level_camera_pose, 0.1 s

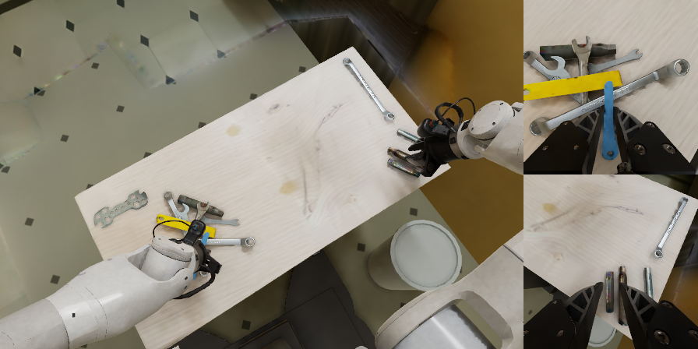R 365 884 354, -36 91 19, 47 0 88, 27. L -151 949 133, 11 96 26, 91 0 -41, 13. Camera 972, 0 95 33, 100 0 0
R591721339464591519547500588027 L462737283511596526591500459013

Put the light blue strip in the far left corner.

R591721339464591519547500588028 L462732283511596526591500459000
